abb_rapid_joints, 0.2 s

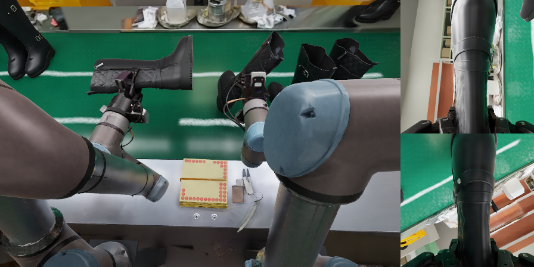R joints 94 -58 129 -238 -95 30, 626 -156 227, 98 -3 -22, 13 88 46, 45. L joints 59 -64 142 -256 -69 -93, 561 233 292, 98 -17 -2, -3 -5 -100, 45. Camera 79 3 780, 48 3 -88, 3 -100 -2
T_ROB_R: MoveAbsJ [93.6,-58.4,128.9,-237.5,-94.7,29.7], vmax, fine, tool0;
T_ROB_R: g_MoveTo 44.7;
T_ROB_L: MoveAbsJ [58.7,-64.5,142.1,-256.3,-69.3,-92.6], vmax, fine, tool0;
T_ROB_L: g_MoveTo 44.7;

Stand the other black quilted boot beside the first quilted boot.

T_ROB_R: MoveAbsJ [89.0,-60.7,132.3,-241.2,-84.4,44.5], vmax, fine, tool0;
T_ROB_R: g_MoveTo 4.4;
T_ROB_L: g_MoveTo 4.4;
